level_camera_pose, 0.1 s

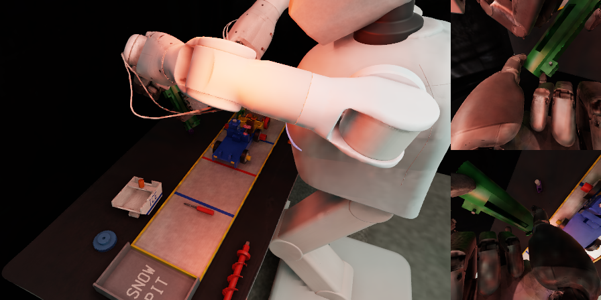R -126 577 819, -52 65 55, 73 1 68, 63, tips -62 -56 200, -60 -132 201, -28 -77 96, -8 -81 90, 9 -89 81. L -174 524 861, 57 73 37, -81 57 13, 42, tips -56 68 197, -55 120 197, -29 79 95, -10 81 92, 9 87 82. Camera 765, 0 68 73, 100 0 0
R469644455448565555573501568063t500500500i500500500m500500500r500500500l500500500 L457631465557573537419557513042t500500500i500500500m500500500r500500500l500500500

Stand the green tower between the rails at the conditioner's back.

R471640452447565555573501568065 L457631465557573537419557513000
